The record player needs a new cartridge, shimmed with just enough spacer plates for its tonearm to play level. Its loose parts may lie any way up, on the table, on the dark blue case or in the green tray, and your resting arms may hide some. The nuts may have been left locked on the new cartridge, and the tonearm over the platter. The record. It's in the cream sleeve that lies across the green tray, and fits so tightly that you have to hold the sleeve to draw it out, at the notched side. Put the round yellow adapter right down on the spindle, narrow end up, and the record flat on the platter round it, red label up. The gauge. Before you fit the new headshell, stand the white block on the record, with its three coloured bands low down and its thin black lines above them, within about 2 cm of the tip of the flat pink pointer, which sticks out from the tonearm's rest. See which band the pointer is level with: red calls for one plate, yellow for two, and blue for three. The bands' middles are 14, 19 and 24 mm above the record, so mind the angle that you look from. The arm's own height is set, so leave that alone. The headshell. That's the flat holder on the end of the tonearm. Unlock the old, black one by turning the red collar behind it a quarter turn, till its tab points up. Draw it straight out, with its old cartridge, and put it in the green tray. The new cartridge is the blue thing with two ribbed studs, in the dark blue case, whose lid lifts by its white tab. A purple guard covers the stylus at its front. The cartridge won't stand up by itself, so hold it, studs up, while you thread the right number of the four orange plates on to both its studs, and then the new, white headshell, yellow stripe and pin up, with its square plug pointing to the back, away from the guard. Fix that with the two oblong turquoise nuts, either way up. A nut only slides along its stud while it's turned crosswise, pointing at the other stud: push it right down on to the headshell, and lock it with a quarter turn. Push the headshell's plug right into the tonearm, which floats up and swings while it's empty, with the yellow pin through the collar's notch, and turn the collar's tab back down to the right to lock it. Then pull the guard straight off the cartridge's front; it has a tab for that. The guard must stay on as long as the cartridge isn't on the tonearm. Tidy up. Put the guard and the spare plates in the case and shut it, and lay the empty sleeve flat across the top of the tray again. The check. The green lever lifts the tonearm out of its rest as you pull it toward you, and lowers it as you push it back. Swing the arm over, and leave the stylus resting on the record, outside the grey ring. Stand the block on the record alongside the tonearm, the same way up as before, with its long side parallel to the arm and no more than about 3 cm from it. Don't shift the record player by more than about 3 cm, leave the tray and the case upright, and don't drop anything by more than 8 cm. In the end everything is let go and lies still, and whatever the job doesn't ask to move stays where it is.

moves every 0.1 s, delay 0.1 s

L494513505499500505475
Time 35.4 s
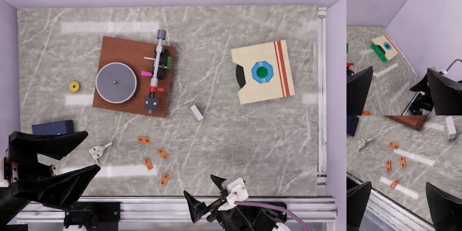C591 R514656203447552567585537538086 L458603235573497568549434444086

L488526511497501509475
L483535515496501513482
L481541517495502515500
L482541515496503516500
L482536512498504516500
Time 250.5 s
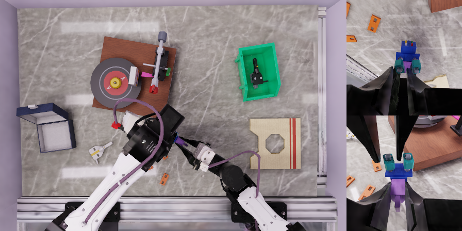C591 R500689229414513550551502586020 L493681229502600497542502591021

L500506500
L500504500
hold
hold
hold
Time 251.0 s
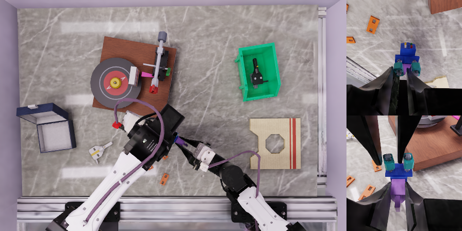C591 R500689229414513550551502586020 L493682229502600497542502591021

hold
hold
L499500500500500500479
L499500500500500500479
L499500500500500500487
L500499500501500500488
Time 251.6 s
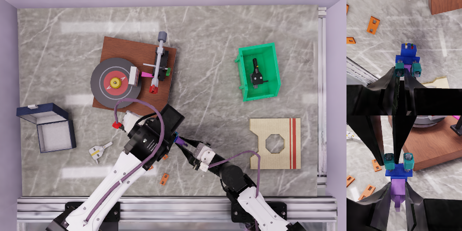C591 R500689229414513550551502586020 L493683229502600497542502591013

L500499500501500500488
hold
L500498501502508499490
L500498501502516499490
L500498502503523498490
L501498502504527498490
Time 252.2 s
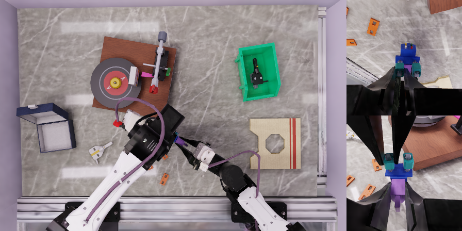C591 R500689229414513550551502586020 L493683229502600498548501588013

L502497503504529497490
L503498503504530497490
L502497504504531497490
L504498504505532497490
L505498504505532497490
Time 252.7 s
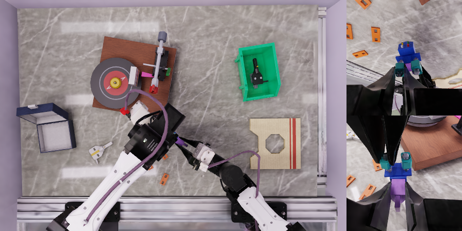C591 R500689228414513550550502586020 L493683229504600501575496566013

L505497504504532497490
L504497504504531497490
L504497503503532497490
L504498502503532497490
L504497502504532497490
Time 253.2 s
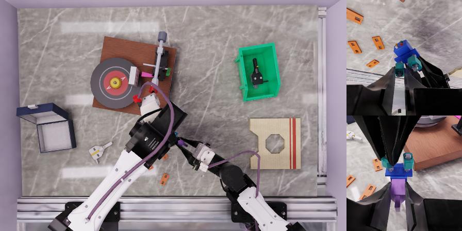C591 R500689228414513550550502586020 L493683230508600503592491538013

L504498502504532498490
L504498502504532498490
L504498502504533498490
L504498502504533498490
L504498501504533498490
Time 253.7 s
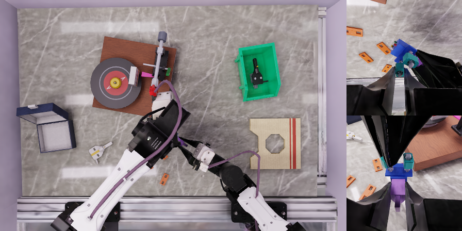C591 R499689228414513550550502586020 L494683230512599504599488508013

L504498501504533498490
L504498501504532497490
L504498501504532497490
L505498501504533497490
L505498501504533498490
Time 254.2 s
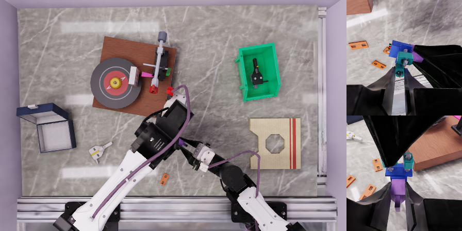C591 R499689228414513550550502586020 L495683230516599504596486474013

L504498501503525498490
L503498501501517499490
L503498501500510499490
L503498501500507499490
L503498501500505499490
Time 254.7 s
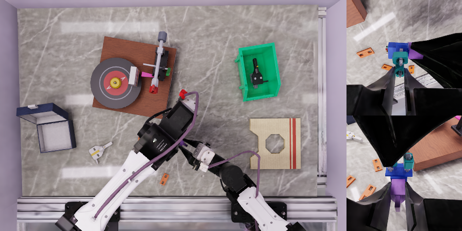C591 R499689228414513550550502586020 L495683230518598503588485454013

L502498501500504499490
L502498501
L502498501
L502498501
L502499500
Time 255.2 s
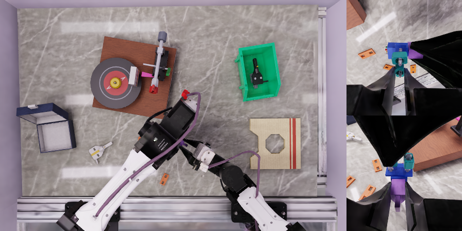C591 R500688229414512550550502586020 L495682230518598502586485451013

L502499500
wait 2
L501498500
L500496500
L500494500
L500493501
L499494501
L499495501
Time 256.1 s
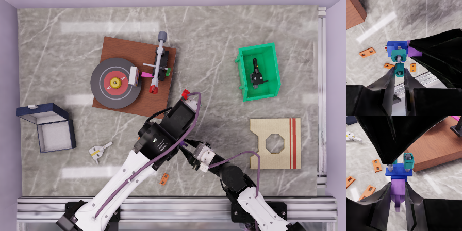C591 R499688229414512550550502586020 L495681230518598502586485450013

L498494501
L498491502
L497490502
L497489501
L497494500
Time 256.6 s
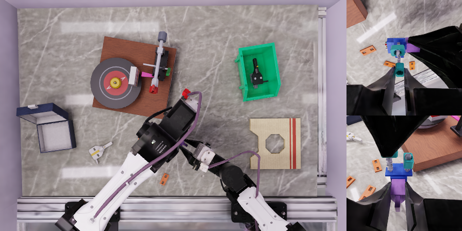C591 R499688229414512550550502586020 L495677231518598502585485450013

L497497500
L498501500
L498502501
L499502501
L499501502
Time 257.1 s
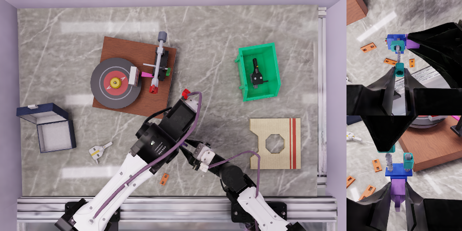C591 R500689229414513550550502586020 L495676230518598502585485450013

hold
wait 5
L486501495501500501490
L472503491502500502490
L460505487502500503490
L456503487505500502490
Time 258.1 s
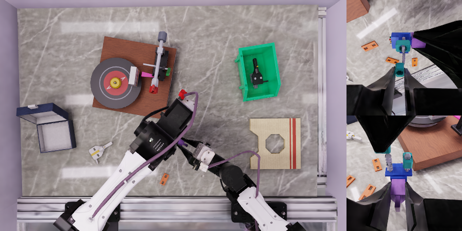C591 R500689228414513550550502586020 L490679229515599498586486451013

R499498501 L458503492508500501490
R499498501 L460508493508500501490
R499498500 L461515494508500502490
R499498501 L462519495507500503490
R500498501 L462521494507500503490
